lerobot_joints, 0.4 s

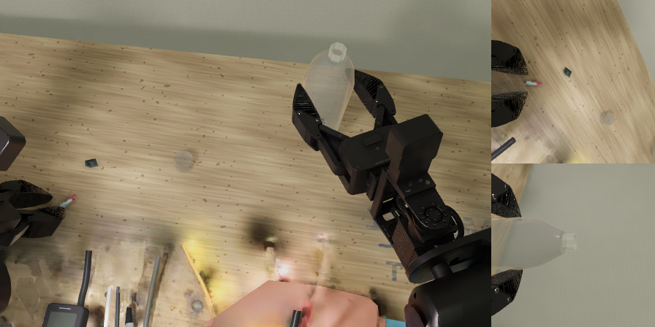R joints -11 -21 11 -109 -23 29 3, 627 -154 128, 92 34 -18, 34 -94 0, 66. L joints -17 18 -11 -115 -51 71 -87, 491 205 27, 41 -40 -82, -70 -72 0, 21. Camera 157 1 866, 43 -6 -90, -2 -100 6
{"right_j1.pos": -10.7, "right_j2.pos": -20.9, "right_j3.pos": 11.5, "right_j4.pos": -109.3, "right_j5.pos": -22.7, "right_j6.pos": 28.7, "right_j7.pos": 3.1, "right_grip.pos": 71, "left_j1.pos": -16.6, "left_j2.pos": 18.0, "left_j3.pos": -11.4, "left_j4.pos": -114.7, "left_j5.pos": -51.3, "left_j6.pos": 71.0, "left_j7.pos": -86.8, "left_grip.pos": 23}

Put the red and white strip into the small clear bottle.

{"right_j1.pos": -10.7, "right_j2.pos": -20.9, "right_j3.pos": 11.5, "right_j4.pos": -109.3, "right_j5.pos": -22.7, "right_j6.pos": 28.7, "right_j7.pos": 3.1, "right_grip.pos": 56, "left_j1.pos": -16.8, "left_j2.pos": 18.4, "left_j3.pos": -12.1, "left_j4.pos": -113.3, "left_j5.pos": -46.9, "left_j6.pos": 70.4, "left_j7.pos": -82.6, "left_grip.pos": 23}
